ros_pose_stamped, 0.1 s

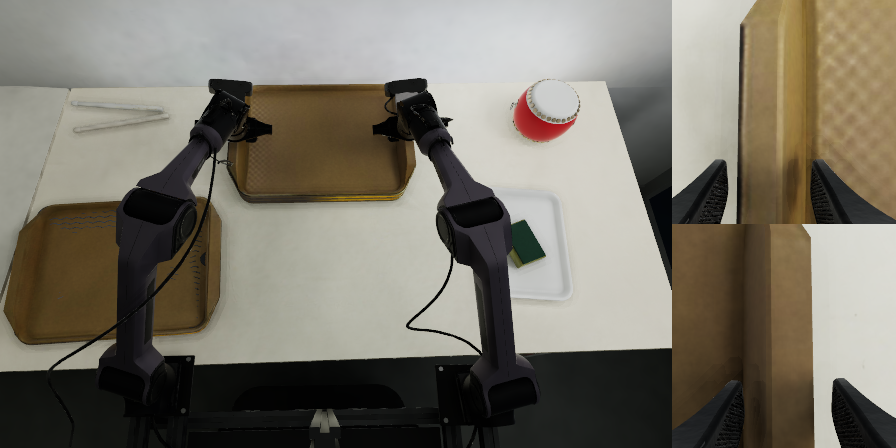R 571 -186 66, 41 -10 -91, 7 -99 14, 46. L 547 216 67, 38 16 -91, 7 -99 -14, 46. Camera -12 -13 942, 36 -1 -93, 3 -100 2
right_pose: {position: {x: 0.5713, y: -0.1855, z: 0.0659}, orientation: {x: 0.975, y: 0.051, z: 0.206, w: 0.060}}
right_gripper: {position: 0.0460}
left_pose: {position: {x: 0.5470, y: 0.2164, z: 0.0666}, orientation: {x: -0.977, y: -0.019, z: -0.198, w: 0.076}}
left_gripper: {position: 0.0456}

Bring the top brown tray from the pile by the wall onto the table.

right_pose: {position: {x: 0.5711, y: -0.1859, z: 0.0645}, orientation: {x: 0.975, y: 0.049, z: 0.207, w: 0.059}}
right_gripper: {position: 0.0418}
left_pose: {position: {x: 0.5472, y: 0.2166, z: 0.0667}, orientation: {x: -0.977, y: -0.019, z: -0.199, w: 0.076}}
left_gripper: {position: 0.0416}
